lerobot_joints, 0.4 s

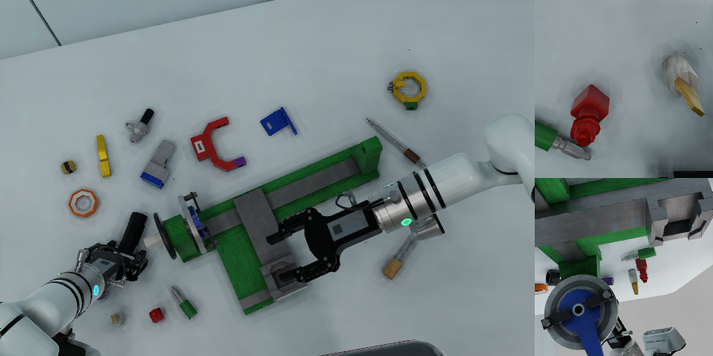R joints 28 102 -120 -44 -54 -77 -113, 244 -10 167, -10 94 -31, -98 -5 17, 49. L joints -25 -79 153 81 137 19 336, 336 221 21, 38 -28 -88, 54 84 -3, 45. Camera 112 49 1063, 26 -7 -96, -26 -97 0
{"right_j1.pos": 28.4, "right_j2.pos": 101.7, "right_j3.pos": -119.9, "right_j4.pos": -44.4, "right_j5.pos": -53.7, "right_j6.pos": -77.4, "right_j7.pos": -112.8, "right_grip.pos": 79, "left_j1.pos": -25.1, "left_j2.pos": -79.4, "left_j3.pos": 153.1, "left_j4.pos": 81.1, "left_j5.pos": 136.6, "left_j6.pos": 18.7, "left_j7.pos": 335.8, "left_grip.pos": 72}

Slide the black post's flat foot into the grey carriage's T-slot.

{"right_j1.pos": 28.4, "right_j2.pos": 101.7, "right_j3.pos": -119.9, "right_j4.pos": -44.4, "right_j5.pos": -53.7, "right_j6.pos": -77.4, "right_j7.pos": -112.8, "right_grip.pos": 77, "left_j1.pos": -25.8, "left_j2.pos": -79.5, "left_j3.pos": 153.2, "left_j4.pos": 81.1, "left_j5.pos": 136.2, "left_j6.pos": 19.6, "left_j7.pos": 335.7, "left_grip.pos": 1}
